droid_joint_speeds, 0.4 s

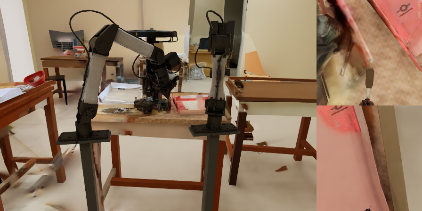R joints -24 78 64 -60 0 0, 257 -397 134, 24 -11 -96, -41 -91 0, 0. L joints -67 107 82 -41 -14 -24, 211 -108 99, 37 -27 -89, -65 -76 -4, 1. Camera -873 83 413, 94 -12 -31, -13 -99 0

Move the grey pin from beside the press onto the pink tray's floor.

[0.00, 0.00, 0.00, 0.00, 0.00, 0.00, 1.00, -0.04, 0.48, 0.64, -0.22, -0.03, -0.11, 1.00]
